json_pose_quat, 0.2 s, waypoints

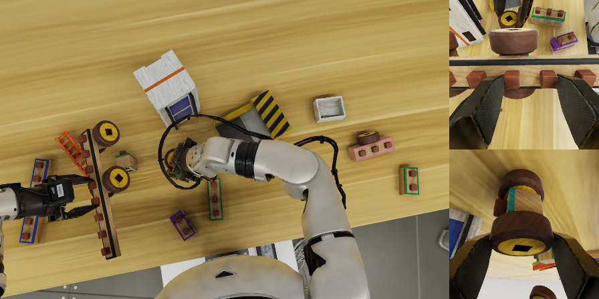R 286 69 70, 24 40 -89, -85 53 1, 51. L 230 230 174, 6 -70 -71, -100 -9 1, 45. Camera 126 -11 894, 19 -4 -98, -18 -98 0
{"right": {"position": [0.286, 0.069, 0.070], "rotation": [0.207, -0.470, 0.850, 0.118], "gripper": 0.051}, "left": {"position": [0.230, 0.230, 0.174], "rotation": [0.259, 0.682, -0.625, 0.278], "gripper": 0.045}}

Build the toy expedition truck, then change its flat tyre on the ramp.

{"right": {"rotation": [0.207, -0.470, 0.850, 0.119], "gripper": 0.011}, "left": {"gripper": 0.000}}
